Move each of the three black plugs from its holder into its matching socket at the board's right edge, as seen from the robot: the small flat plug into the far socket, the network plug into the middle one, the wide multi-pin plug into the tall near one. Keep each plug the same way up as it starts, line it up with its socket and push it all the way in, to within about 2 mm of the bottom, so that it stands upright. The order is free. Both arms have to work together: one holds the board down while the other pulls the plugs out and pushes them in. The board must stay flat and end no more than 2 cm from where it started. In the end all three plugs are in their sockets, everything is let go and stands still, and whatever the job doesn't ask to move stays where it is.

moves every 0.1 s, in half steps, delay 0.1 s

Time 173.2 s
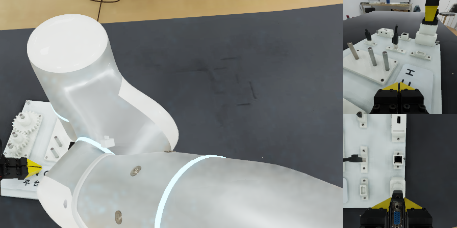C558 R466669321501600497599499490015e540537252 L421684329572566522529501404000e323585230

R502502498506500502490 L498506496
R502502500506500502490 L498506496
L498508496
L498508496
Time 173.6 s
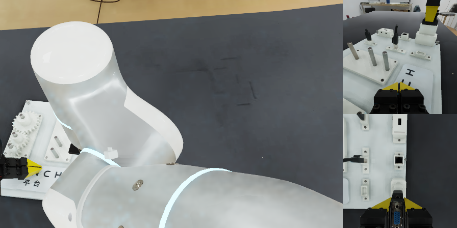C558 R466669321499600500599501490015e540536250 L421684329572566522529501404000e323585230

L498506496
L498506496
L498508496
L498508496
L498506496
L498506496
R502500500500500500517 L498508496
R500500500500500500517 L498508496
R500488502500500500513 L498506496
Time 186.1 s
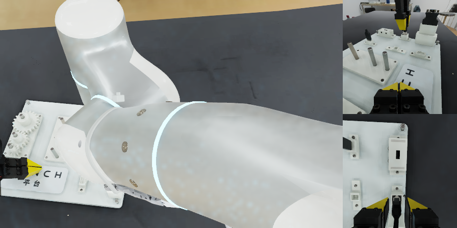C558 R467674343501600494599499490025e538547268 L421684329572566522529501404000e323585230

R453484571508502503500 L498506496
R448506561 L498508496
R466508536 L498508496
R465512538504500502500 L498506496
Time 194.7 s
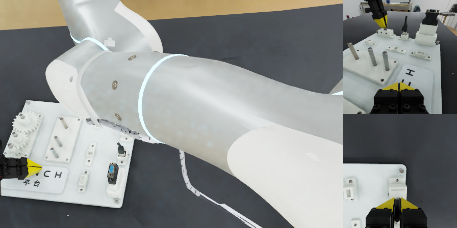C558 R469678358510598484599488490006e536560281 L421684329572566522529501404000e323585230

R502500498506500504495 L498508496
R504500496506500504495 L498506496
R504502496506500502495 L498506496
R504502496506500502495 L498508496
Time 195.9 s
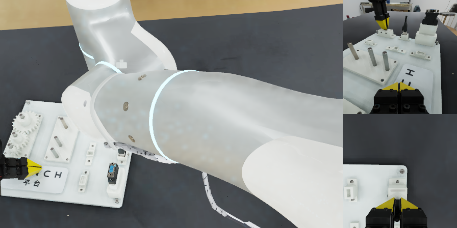C558 R470680357503600495599497489006e537555277 L421684329572566522529501404000e323585230

R502502498 L498508496
L498506496
L498506496
L498508496
L498508496
L498506496
L498506494
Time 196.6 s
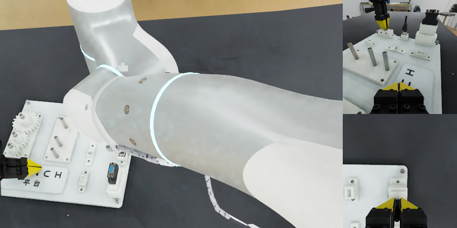C558 R470680357503600495599497490006e537554277 L421684329572566522528501404000e323585230

R502502498500500500540 L498506496
R502502498500500500540 L498506496
R500500500500500500535 L498506496
R498496504500500500516 L498506496
R498496504500500500505 L498506496
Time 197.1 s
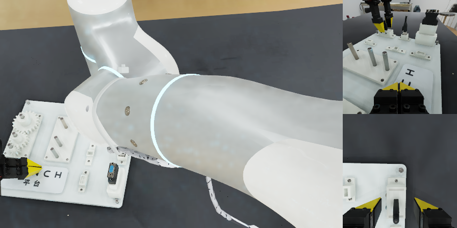C558 R470680357503600495599497490050e537554277 L421684329572566522528501404000e323585230

L498506496
L498506496
L498506496
R500490500 L498496496
R500480500 L498486496
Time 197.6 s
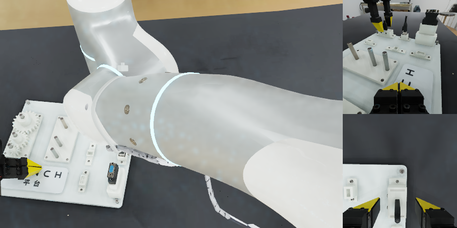C558 R470680357503600495599496489051e538554276 L421684329572566522529500404000e323583229

R498446502 L494456496
R496416502 L494428498
R506394504 L472416496
R518390503 L453418491
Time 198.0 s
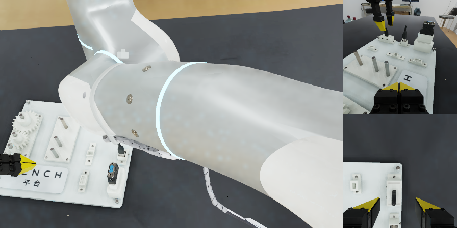C558 R471668356504600494599496489051e542549274 L419673328573565521528499404000e327574224

R528414502 L447438490
R530436502 L457456491
R520470499 L478478493
R508488501 L492492495
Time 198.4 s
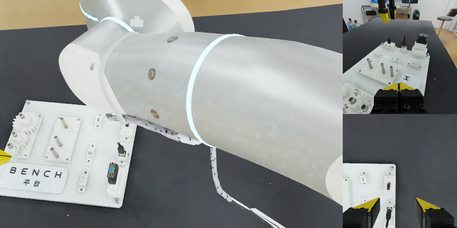C558 R476655357503600495599497489051e548543271 L411664327572566522529500404000e333561217

L502498496
L502498498
hold
hold
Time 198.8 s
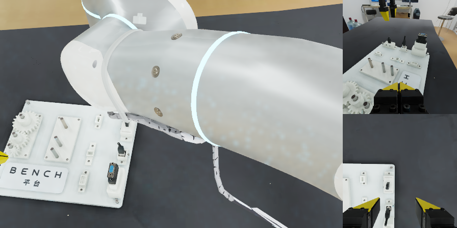C558 R476655356503600495599497489051e548543270 L411664326572566522529500404000e334560217

hold
hold
hold
hold
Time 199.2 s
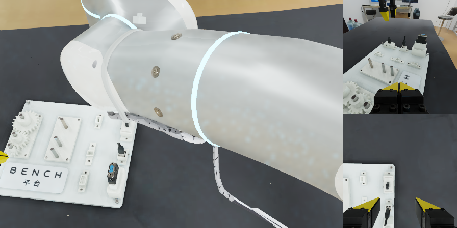C558 R476655357503600495599497489051e548543270 L411664326572566522529500404000e334560217

hold
hold
hold
hold
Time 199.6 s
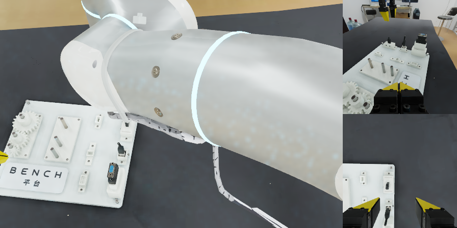C558 R476655357503600495599497489051e548543270 L411664326572566522529500404000e334560217

hold
hold
hold
hold
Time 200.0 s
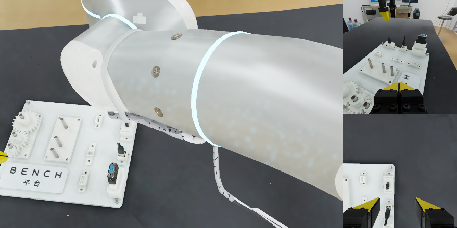C558 R476655357503600495599497489051e548543270 L411664326572566522529500404000e334560217

done
